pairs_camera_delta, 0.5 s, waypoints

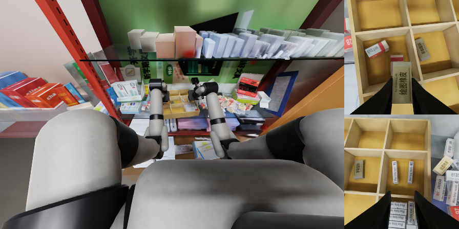R 138 -129 705, -20 -2 98, 97 -12 20, 30. L -56 -105 711, 15 14 98, 99 -7 -14, 23. Base. Camera 532, 0 -69 -72

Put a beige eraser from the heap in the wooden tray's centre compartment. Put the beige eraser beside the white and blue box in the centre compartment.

R: position x=+88 y=+28 z=-26 rotation rx=+2.3 ry=+4.6 rz=+2.2 grip=-1 | L: position x=+84 y=-41 z=+29 rotation rx=-3.0 ry=+11.7 rz=+5.2 grip=-6 | base forward=+0 left=+0 turn_left=+0.0
